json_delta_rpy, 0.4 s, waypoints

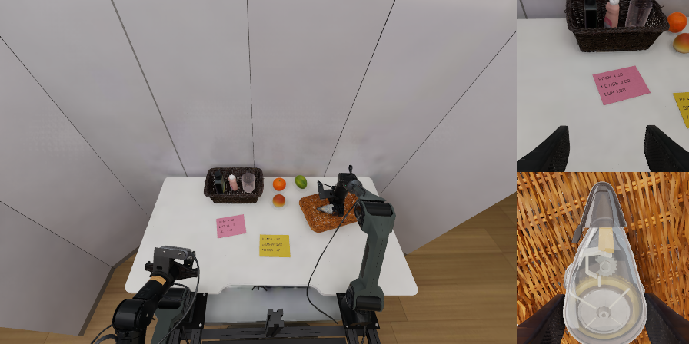R 412 -334 46, -4 0 -100, 100 -3 -4, 55. L 112 274 274, 79 -16 -59, -14 -99 8, 55. Camera -123 22 972, 64 1 -77, 1 -100 -1

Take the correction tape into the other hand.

{"right": {"position": {"x": -10.3, "y": 22.7, "z": 67.4}, "rotation": {"roll": 4.3, "pitch": 1.3, "yaw": -15.9}, "grip": 0.15}, "left": {"position": {"x": 35.2, "y": -60.2, "z": 30.3}, "rotation": {"roll": -7.1, "pitch": 8.7, "yaw": -16.0}, "grip": 0.42}}
